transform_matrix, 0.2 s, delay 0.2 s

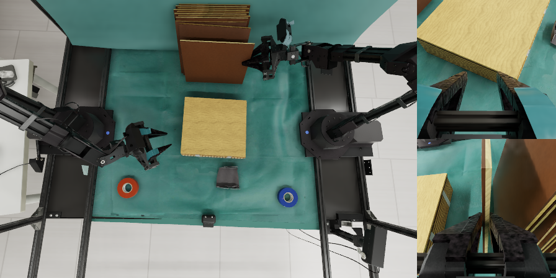R 238 -129 140, 0 95 -32, 99 -5 -14, 7. L -48 145 121, 34 -79 -50, -92 -39 -1, 37. Camera -162 16 794, 17 -2 -98, 0 -100 2
right matrix: 0.144 0.990 0.002 0.238 0.317 -0.047 0.947 -0.129 0.938 -0.136 -0.320 0.140; gripper: 0.007
left matrix: 0.183 -0.921 0.344 -0.048 -0.467 -0.389 -0.794 0.145 0.865 -0.015 -0.501 0.121; gripper: 0.037

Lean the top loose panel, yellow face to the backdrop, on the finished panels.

right matrix: 0.245 0.969 -0.029 0.270 0.304 -0.048 0.952 -0.129 0.921 -0.242 -0.306 0.129; gripper: 0.000
left matrix: 0.185 -0.921 0.343 -0.048 -0.468 -0.389 -0.793 0.145 0.864 -0.014 -0.503 0.121; gripper: 0.038
